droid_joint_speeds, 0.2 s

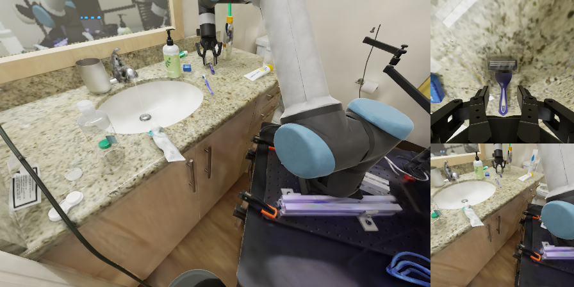R joints -241 -41 54 -78 -87 6, 457 -535 29, -16 39 -91, -93 -38 0, 40. Camera 302 347 358, 8 -70 -71, -99 -16 4

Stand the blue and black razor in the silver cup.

[0.00, -0.01, 0.01, -0.01, 0.00, 0.00, 0.53]
